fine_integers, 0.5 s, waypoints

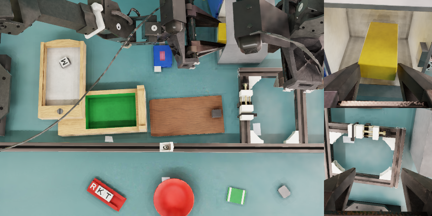R 26 -178 206, -15 14 -98, 99 0 -15, 55. L 137 -102 72, 7 -98 -20, -100 -7 -1, 40. Camera -162 14 804, 18 1 -98, 1 -100 -1
2598,-17846,20617,-20849,-20623,85,5549,13662,-10209,7163,14137,-13245,11566,4015

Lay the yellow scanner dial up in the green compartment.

8521,-4416,24295,-18860,-15597,-2850,5628,13453,-1832,11055,12690,-15022,13107,0
